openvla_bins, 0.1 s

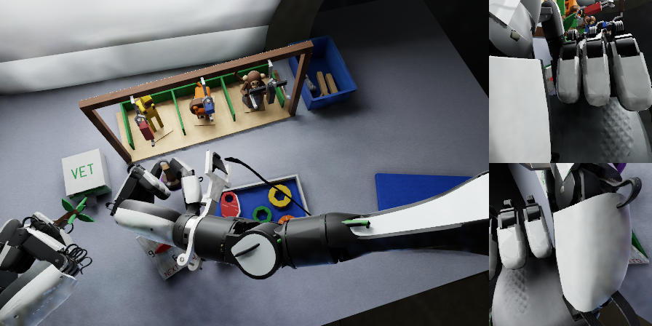R -131 6 578, -10 -56 82, 98 -18 0, 12, tips 23 92 78, 27 57 84, 23 74 8, 41 72 -2, 58 70 -13. L -310 85 489, -35 -48 81, 92 -35 19, 12, tips 34 -90 68, 36 -56 74, 15 -76 6, 30 -74 -6, 46 -72 -18. Camera 636, 0 -37 -93

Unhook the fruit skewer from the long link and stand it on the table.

139 123 127 124 133 124 0 128 128 128 128 128 128 128 128 128 128 128 128 128 128 128 128 128 128 128 128 128 0 128 128 128 128 128 128 128 128 128 128 128 128 128 128 128
